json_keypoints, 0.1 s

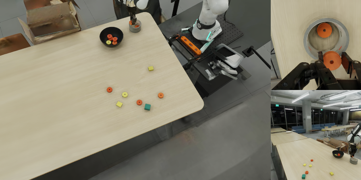R 396 -327 86, -2 1 -100, 28 96 0, 35. Camera 1014 682 1303, -25 -38 -89, -85 53 0
{"arm": {"points": [398.9, -328.4, 206.3, 388.4, -353.2, 86.2, 403.5, -300.6, 86.5]}}

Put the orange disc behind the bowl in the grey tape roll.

{"arm": {"points": [373.4, -328.8, 213.2, 370.4, -338.8, 93.3, 375.8, -319.4, 93.2]}}
